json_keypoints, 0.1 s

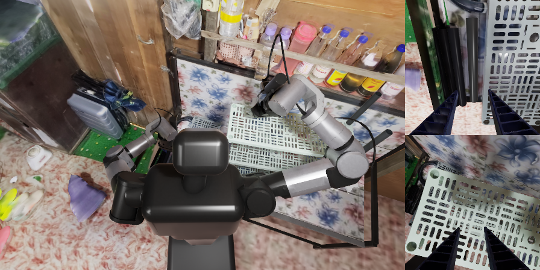R 329 -284 557, 40 6 -91, 12 -99 -1, 40. L 359 161 109, 0 1 -100, -32 -95 -1, 50. Camera -185 -26 1353, 47 -1 -88, -2 -100 0
{"right": {"points": [280.3, -291.1, 666.2, 325.0, -254.8, 556.8, 332.4, -314.0, 556.4]}, "left": {"points": [358.5, 159.9, 229.2, 347.5, 127.9, 108.8, 369.9, 194.1, 109.5]}}

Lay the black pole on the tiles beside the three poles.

{"done": true}
